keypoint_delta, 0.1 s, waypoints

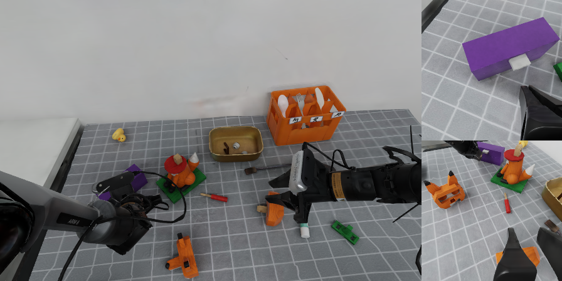R 123 488 266, -76 60 24, 31 0 95, 30. L -222 568 285, -28 76 59, 91 2 42, 0. Camera 616, -3 75 66, 100 3 0

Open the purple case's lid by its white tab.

R510493494496495497498494506 L503507512489498500490498497
